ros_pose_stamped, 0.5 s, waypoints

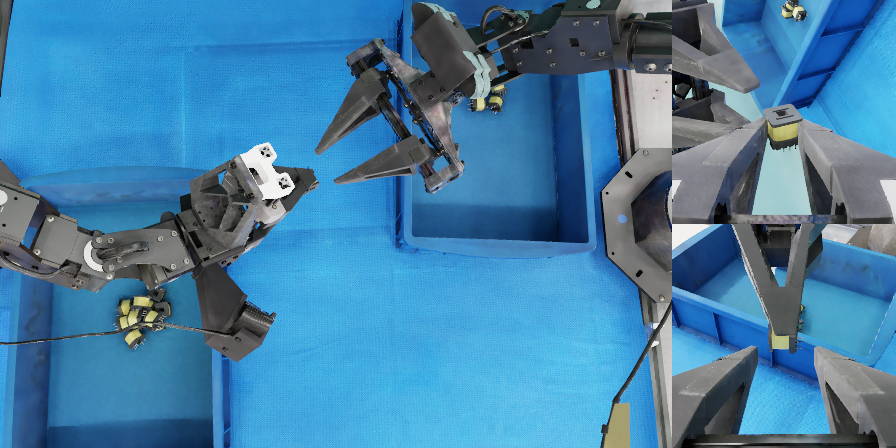R 22 -14 228, -50 83 -24, 86 51 0, 31. L -2 21 220, 44 -74 -51, -25 44 -86, 14. Camera -163 9 802, 21 -4 -98, 0 -100 4
right_pose: {position: {x: 0.0218, y: -0.0144, z: 0.2283}, orientation: {x: -0.387, y: -0.686, z: -0.305, w: 0.535}}
right_gripper: {position: 0.0306}
left_pose: {position: {x: -0.0017, y: 0.0214, z: 0.2204}, orientation: {x: -0.228, y: 0.838, z: -0.478, w: 0.134}}
left_gripper: {position: 0.0142}

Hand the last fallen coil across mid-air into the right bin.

right_pose: {position: {x: 0.0070, y: 0.0068, z: 0.2167}, orientation: {x: -0.386, y: -0.689, z: -0.302, w: 0.534}}
right_gripper: {position: 0.0314}
left_pose: {position: {x: -0.0017, y: 0.0214, z: 0.2204}, orientation: {x: -0.228, y: 0.837, z: -0.478, w: 0.134}}
left_gripper: {position: 0.0000}
